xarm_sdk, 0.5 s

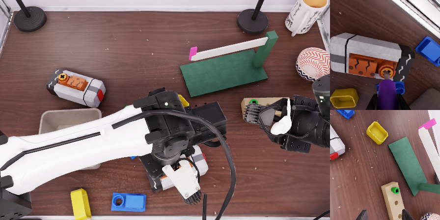R 227 -221 210, 50 40 -77, 86 -22 45, 41. L 149 -2 132, -1 1 -100, -55 84 1, 22. Camera 3 0 723, 43 0 -90, 0 -100 0
right.set_servo_cartesian([227.5, -220.5, 209.6, 149.4, -26.9, 91.0])
right.set_gripper_position(367)
left.set_servo_cartesian([148.9, -2.0, 131.7, 179.4, -0.2, -146.6])
left.set_gripper_position(196)

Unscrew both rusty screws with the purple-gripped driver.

right.set_servo_cartesian([227.5, -220.6, 209.7, 149.5, -26.9, 90.9])
right.set_gripper_position(369)
left.set_servo_cartesian([147.8, -3.3, 128.7, 179.3, -0.2, -145.4])
left.set_gripper_position(0)
